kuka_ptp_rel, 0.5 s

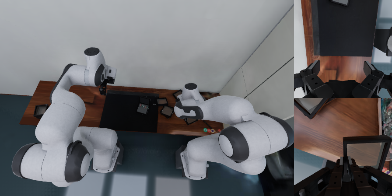R joints 16 -21 1 -172 -4 136 -53, 239 -246 109, -21 -13 -97, 48 -88 1, 7. L joints 0 -41 -1 -154 1 113 44, 330 309 311, 1 2 -100, -100 0 -1, 85. Camera -178 17 1156, 47 3 -88, 7 -100 1

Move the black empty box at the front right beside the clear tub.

R: PTP_REL {A1 0.18, A2 11.45, A3 0.63, A4 -0.06, A5 -0.97, A6 11.41, A7 2.93}
R: GRIP(0.0)
